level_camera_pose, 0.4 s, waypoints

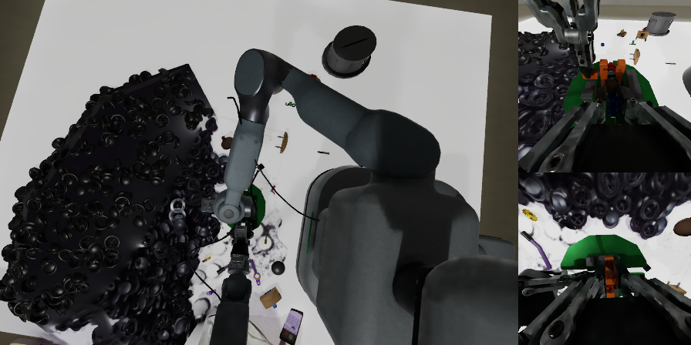R -100 1000 -10, -6 100 1, 4 -1 100, 15. L -62 1017 -34, 4 50 87, 100 -2 -3, 18. Camera 1187, 0 99 12, 100 0 0
R475750248494600501504499600015 L485754242504550587600498497018

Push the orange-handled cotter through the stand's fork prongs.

R478751247495600501504499600000 L484755242503550586600499497000
